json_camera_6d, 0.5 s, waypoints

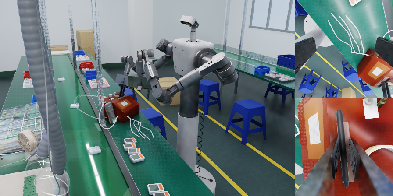R -223 -23 2305, -24 97 -1, -82 -19 54, 14. L -43 1 1886, 3 88 47, -98 -8 20, 93. Camera 949, 0 -94 -34
{"right": {"position": [-0.223, -0.023, 2.305], "rotation": [-0.524, -0.134, -0.841, -0.818, -0.194, 0.541], "gripper": 0.014}, "left": {"position": [-0.043, 0.001, 1.886], "rotation": [-0.210, 0.466, -0.859, -0.977, -0.077, 0.197], "gripper": 0.093}}

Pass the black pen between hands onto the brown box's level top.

{"right": {"position": [-0.223, -0.020, 2.306], "rotation": [-0.529, -0.131, -0.838, -0.815, -0.197, 0.545], "gripper": 0.000}, "left": {"position": [-0.043, 0.006, 1.885], "rotation": [-0.215, 0.467, -0.858, -0.976, -0.074, 0.204], "gripper": 0.094}}
